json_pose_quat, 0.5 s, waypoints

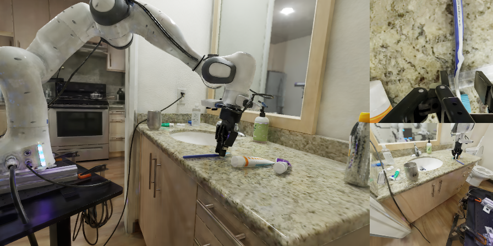R 415 -525 21, -14 14 -98, 68 73 1, 37. Camera -214 -825 214, 80 59 -14, 60 -80 5
{"arm": {"position": [0.415, -0.525, 0.021], "rotation": [0.088, -0.362, -0.927, -0.040], "gripper": 0.037}}

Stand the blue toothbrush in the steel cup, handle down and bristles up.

{"arm": {"position": [0.415, -0.531, 0.011], "rotation": [0.084, -0.319, -0.944, -0.028], "gripper": 0.000}}
